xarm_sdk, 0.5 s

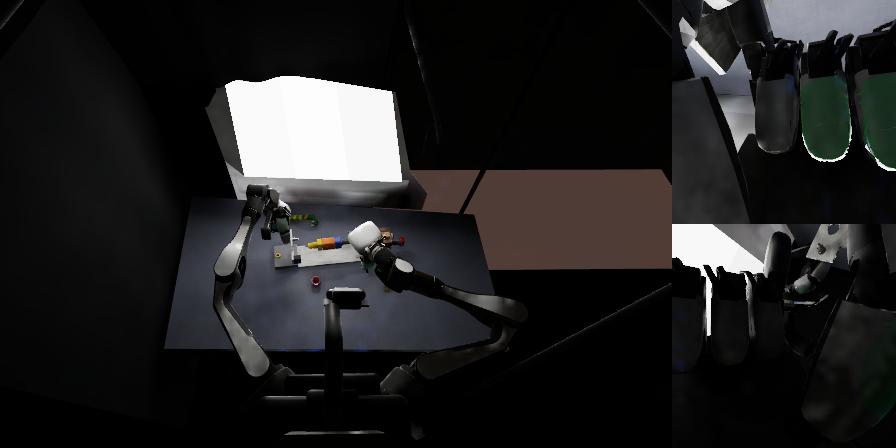R 386 -66 239, 6 38 -92, -91 -37 -21, 50, tips 28 111 72, 31 36 77, 19 75 5, 35 73 -7, 50 72 -24. L 492 189 141, -48 -68 -54, 66 12 -74, 18, tips 39 -99 65, 37 -55 68, 19 -76 8, 34 -74 -5, 46 -74 -24. Camera -182 24 1294, 54 -1 -84, 0 -100 1
right.set_servo_cartesian([386.4, -66.3, 239.0, -167.3, 18.8, -63.7])
right.set_gripper_position(450)
right.move_thumb(28.3, 111.4, 71.5)
right.move_index(31.1, 35.8, 76.8)
right.move_middle(19.2, 75.3, 4.9)
right.move_ring(35.2, 73.0, -7.3)
right.move_little(49.7, 72.1, -24.1)
left.set_servo_cartesian([491.8, 189.2, 141.0, -126.3, 23.2, 128.5])
left.set_gripper_position(159)
left.move_thumb(38.5, -99.4, 65.2)
left.move_index(37.5, -55.4, 67.6)
left.move_middle(19.1, -75.9, 8.0)
left.move_ring(34.1, -73.5, -5.4)
left.move_little(45.9, -73.8, -24.0)

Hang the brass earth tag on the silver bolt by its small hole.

right.set_servo_cartesian([381.7, -127.5, 235.8, -165.2, 6.2, -52.7])
right.set_gripper_position(358)
right.move_thumb(28.6, 108.5, 71.2)
right.move_index(31.4, 38.6, 76.3)
right.move_ring(35.3, 73.0, -7.2)
left.set_servo_cartesian([492.0, 186.5, 141.2, -125.8, 23.9, 128.7])
left.set_gripper_position(0)
left.move_thumb(38.6, -99.8, 65.2)
left.move_index(37.5, -55.3, 67.6)
left.move_little(45.8, -73.7, -24.1)
